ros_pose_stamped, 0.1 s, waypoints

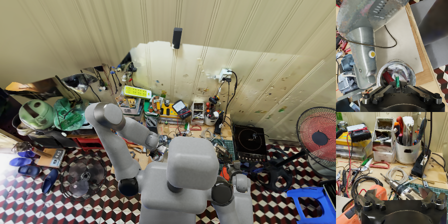R 290 -320 171, 76 23 -60, 27 -96 -3, 88. L 224 125 178, 0 -9 -100, -94 34 -3, 7. Camera -97 41 1416, 47 2 -88, 9 -100 2
right_pose: {position: {x: 0.2899, y: -0.3201, z: 0.1714}, orientation: {x: -0.888, y: -0.113, z: -0.439, w: 0.073}}
right_gripper: {position: 0.0878}
left_pose: {position: {x: 0.2238, y: 0.1248, z: 0.1784}, orientation: {x: 0.573, y: -0.818, z: 0.037, w: 0.027}}
left_gripper: {position: 0.0071}

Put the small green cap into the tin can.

left_pose: {position: {x: 0.2243, y: 0.1247, z: 0.1746}, orientation: {x: 0.572, y: -0.819, z: 0.036, w: 0.027}}
left_gripper: {position: 0.0000}
